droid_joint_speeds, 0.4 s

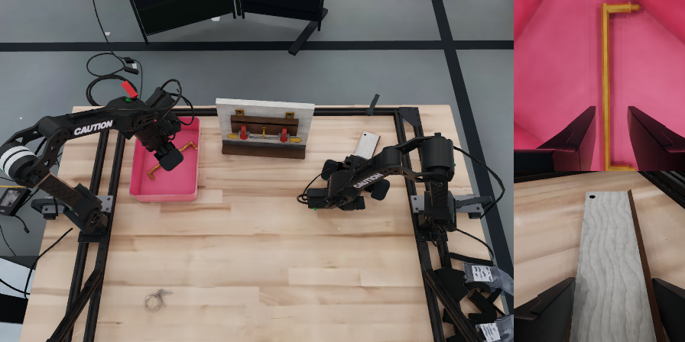R joints -10 114 45 -46 53 116, 170 -284 14, 75 -38 -54, -42 -91 6, 53. L joints 51 87 49 -42 2 11, 207 278 58, 10 -14 -99, -77 -63 1, 21. Camera -305 10 1041, 41 0 -91, 0 -100 -1

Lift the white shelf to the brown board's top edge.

[0.05, -0.69, -0.27, 0.13, 0.13, -0.66, 0.85, 0.00, 0.00, 0.00, 0.00, 0.00, 0.00, 0.75]
